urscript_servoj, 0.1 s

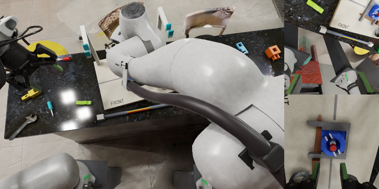R joints 55 20 -19 -117 9 136 -79, 481 53 125, 1 1 -100, 93 36 1, 33. L joints 30 -32 -9 -143 -24 93 -11, 320 317 322, -13 -42 -90, 66 -71 23, 85. Camera 75 5 917, 32 2 -95, 4 -100 -1
servoj([0.9643, 0.3480, -0.3328, -2.0336, 0.1636, 2.3696, -1.3750]) # right
rq_move(156) # right
servoj([0.5149, -0.5585, -0.1503, -2.4885, -0.4213, 1.6169, -0.1874]) # left
rq_move(2) # left

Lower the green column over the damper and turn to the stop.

servoj([0.9624, 0.2199, -0.3643, -2.2086, 0.0844, 2.4286, -1.4398]) # right
rq_move(154) # right
